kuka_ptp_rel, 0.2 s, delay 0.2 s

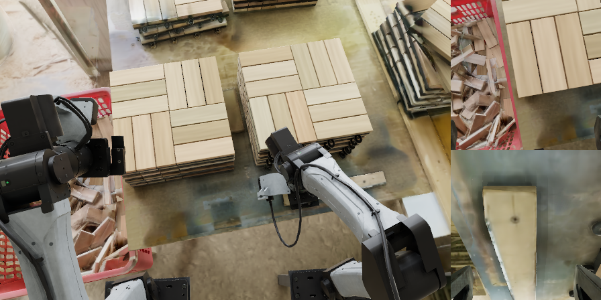R joints 23 90 55 -57 14 -72, 242 -172 444, 6 -24 -97, 100 9 4, 74. L joints 12 77 98 -83 6 12, 275 271 696, 47 -1 -88, -3 -100 -1, 98. Camera 41 36 1294, 35 -2 -94, -6 -100 0

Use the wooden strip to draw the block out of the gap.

R: PTP_REL {A1 0.11, A2 0.38, A3 -1.00, A4 1.42, A5 0.12, A6 -0.24}
R: GRIP(73.6)
